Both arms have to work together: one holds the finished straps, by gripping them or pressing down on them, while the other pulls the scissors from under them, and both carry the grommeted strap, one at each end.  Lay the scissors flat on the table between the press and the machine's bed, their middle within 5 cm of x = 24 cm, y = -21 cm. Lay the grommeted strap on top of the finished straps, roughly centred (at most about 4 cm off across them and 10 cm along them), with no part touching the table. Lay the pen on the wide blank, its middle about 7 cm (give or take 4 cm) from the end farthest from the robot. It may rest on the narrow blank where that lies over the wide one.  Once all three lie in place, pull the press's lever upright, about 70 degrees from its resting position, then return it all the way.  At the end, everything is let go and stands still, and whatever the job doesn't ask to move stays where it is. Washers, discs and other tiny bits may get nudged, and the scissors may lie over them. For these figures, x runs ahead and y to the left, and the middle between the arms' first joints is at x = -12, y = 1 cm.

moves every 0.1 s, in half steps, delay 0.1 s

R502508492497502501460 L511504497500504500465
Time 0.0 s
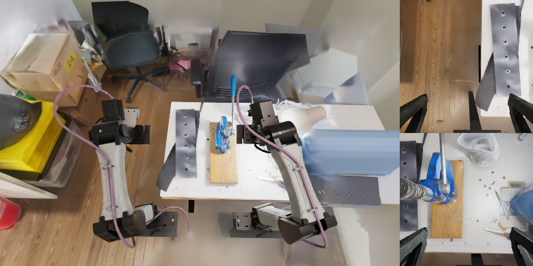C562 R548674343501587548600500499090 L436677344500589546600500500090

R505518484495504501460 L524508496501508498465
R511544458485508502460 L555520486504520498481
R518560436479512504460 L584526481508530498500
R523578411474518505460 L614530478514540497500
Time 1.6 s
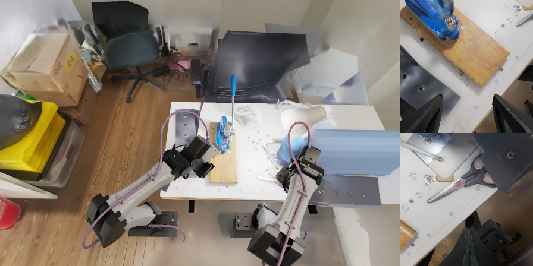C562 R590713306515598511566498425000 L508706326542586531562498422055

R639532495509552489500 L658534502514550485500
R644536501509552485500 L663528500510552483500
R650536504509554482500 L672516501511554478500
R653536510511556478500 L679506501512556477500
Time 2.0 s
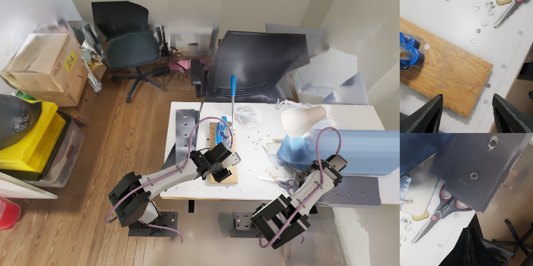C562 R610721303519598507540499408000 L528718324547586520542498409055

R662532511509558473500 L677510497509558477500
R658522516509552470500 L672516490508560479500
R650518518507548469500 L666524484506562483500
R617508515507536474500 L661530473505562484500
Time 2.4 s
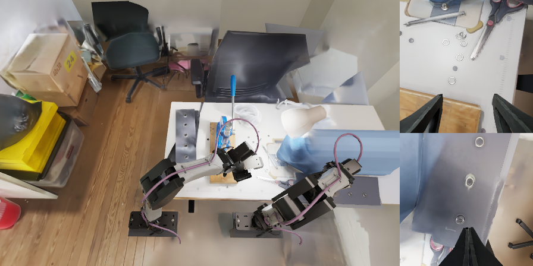C562 R631730304525597502515499401000 L554725323555583507516498401055

R588502509505528477500 L660532468504564486500
R557490502503518483500 L640532461502560489500
R538486499501512487500 L621534458500556493500
R527486498499508490500 L581528462498544496500
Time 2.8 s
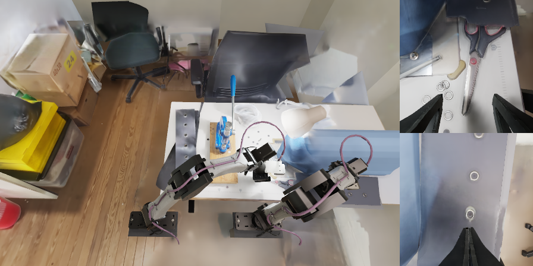C562 R641733306532595501503501400000 L579732321559580493488500401055

R520488498498506492500 L552522468496534500500
R518488497499504495500 L521512477495522501500
R516490496499504495500 L509504482496516500500
R514492497 L501502487496510500500
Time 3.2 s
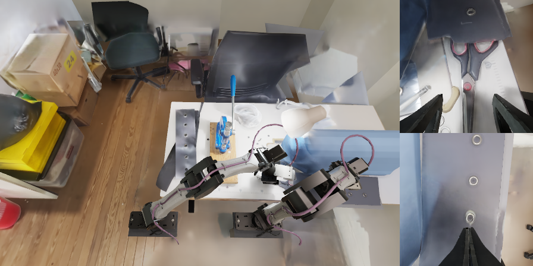C562 R643732306535594501501501400000 L588735317558580485474501404055

R508496498 L504502489496508500500
R504498498 L505500491497506498500
L505500491497506498500
L506500494497506498500
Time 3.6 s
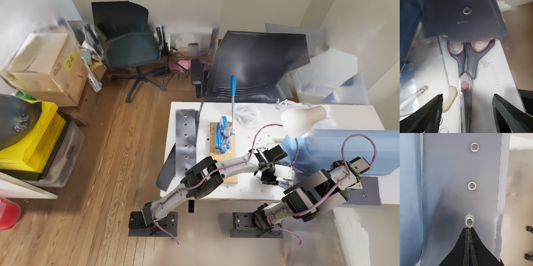C562 R644731306536593500500500400000 L587735317557580483472500404055

L505502496
L504502498
hold
hold
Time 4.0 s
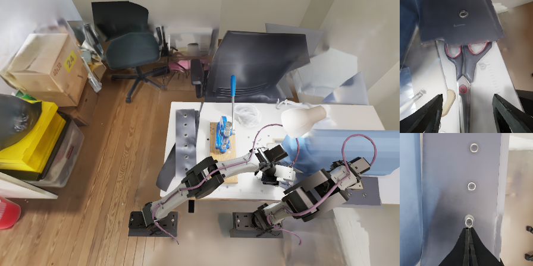C562 R644731305536593500500500400000 L588735316558579480469499405055

hold
hold
R503508502500500504500 L505506499
R508516502 L513512498
R518538501499500513500 L526526495
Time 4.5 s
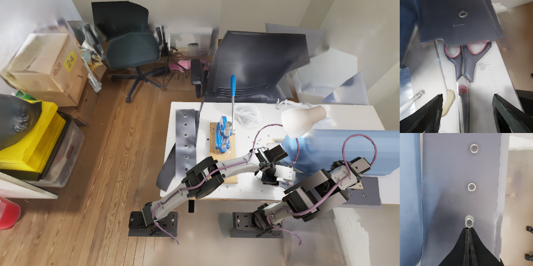C562 R645731306536593500499500400000 L588736316558579480469499405055

R525556501500498519500 L540538492
R528566503502498520500 L541546487
R522566506503496518500 L533550487
R511554509504494512500 L519542495502494501500
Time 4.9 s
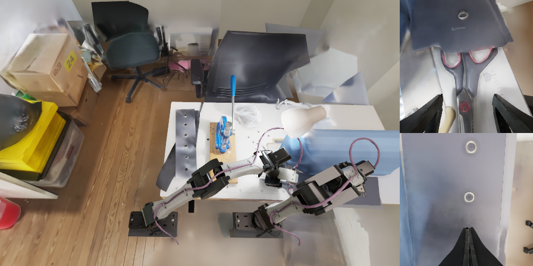C562 R649740304528596497496498400000 L594742314557579479467498406055

R506542513504494505500 L516532505503492499500
R503528511504494500500 L513516510504492498500
R499520509504494500500 L509514512504492498500
R493518508503494502500 L506514513503492499500
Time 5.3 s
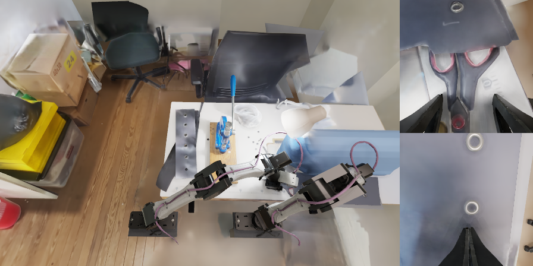C562 R652745305526597498497499400000 L595747313557579478467498406055

R488518504501494505500 L504514512503492499500
R485518502501494505500 L501514510502492501500
R485516502501494505500 L501514510502492501500
R485514502501494505500 L499512509503494502500
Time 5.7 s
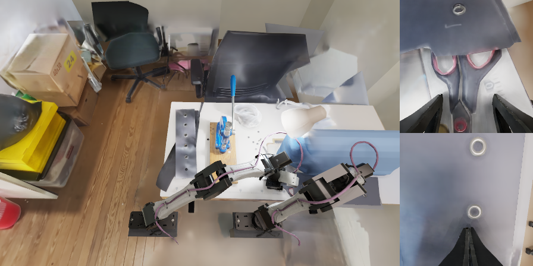C562 R652746306527596499497500400000 L596747313558579478467498406055

R483516501500494507500 L499514509503494502500
R484514500500496507500 L499514506502494504500
R484514500500498504500 L497512505
R485512498 L495512504
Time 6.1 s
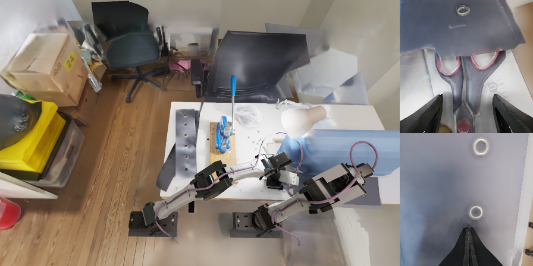C562 R652746306527596500499500400000 L597747314559579480469499405055

R485512498 L495512501
R486512496499498506500 L494512499
R486512496499498506500 L494512499
R486512496499500506500 L494510499
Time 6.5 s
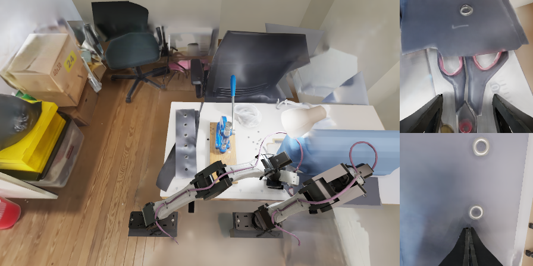C562 R652746306527596500499500400000 L597747314559579481470500405055

R485512498499500506500 L494510499
R485512498499500506500 L494510499
R486512496499500506500 L495510497
R486512496499500506500 L495510497
R485512498499500506500 L495508497499500502460
R485512498499500506500 L495506497499500502460
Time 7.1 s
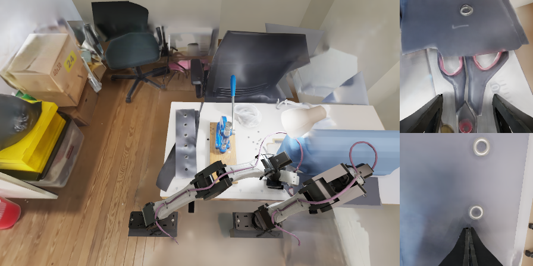C562 R652746306527596500499500400000 L597747314559579481470500405046

R486512496499500506500 L493500496498500503464
R486512496499500506500 L492494498498500503469
R486512496499500506500 L480492498498500503469
R486512496499500506500 L471492499498500503469
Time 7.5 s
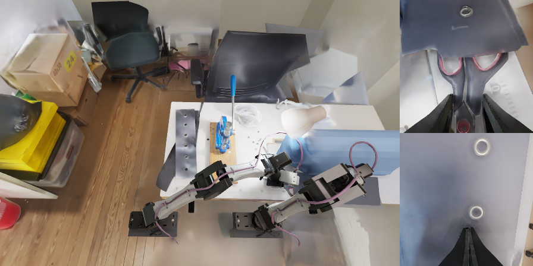C562 R652746306527596500499501400000 L597747314559578482470500405032

R486512496499500506500 L447488498
R486512496499500506500 L429484497
R486512496498500508500 L410480497499504509490
R487512494498500508500 L405474503499506509490
